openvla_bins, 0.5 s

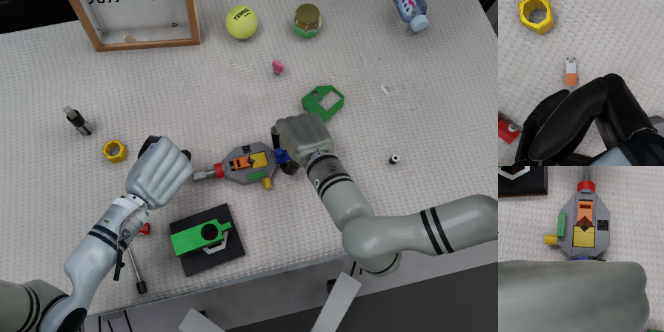R 62 -16 805, -48 42 77, -29 -91 31, 28, tips -16 97 109, -33 122 134, -29 87 77, -41 86 60, -60 81 54. L -158 -2 755, -13 2 99, 77 -63 11, 25, tips 16 95 111, 41 115 137, 36 84 80, 49 85 63, 64 81 53. Camera 770, 0 -32 -95

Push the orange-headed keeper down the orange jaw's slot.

128 128 128 128 128 128 0 128 128 128 128 128 128 128 128 128 128 128 128 128 128 128 125 129 131 132 123 144 82 128 128 128 128 128 128 128 128 128 128 128 128 128 128 128
